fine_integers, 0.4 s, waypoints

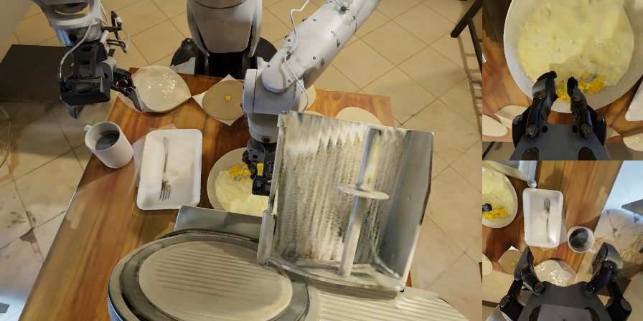R 461 -196 178, 46 7 -88, 14 -99 0, 119. L 526 121 20, 24 -3 -97, -9 -100 1, 19. Camera 813 73 664, -45 0 -89, 0 100 0
46106,-19614,17756,-30071,-2142,-7465,11948,52645,12073,2019,30972,-1412,3858,1890

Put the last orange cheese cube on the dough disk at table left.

46038,-19600,17722,-30064,-2125,-7461,11972,52497,12084,1941,31020,-1371,3836,488
